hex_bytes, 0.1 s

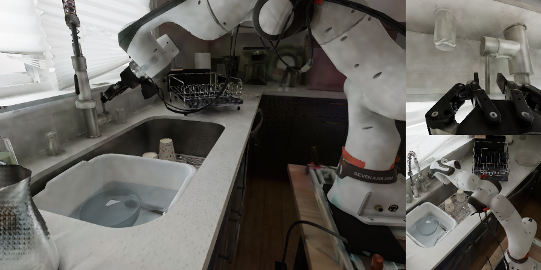R -380 173 835, -80 59 6, -9 -1 -100, 35. Camera 305, 0 37 93, 100 0 0

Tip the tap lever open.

8047A17EA8037F87FE95A
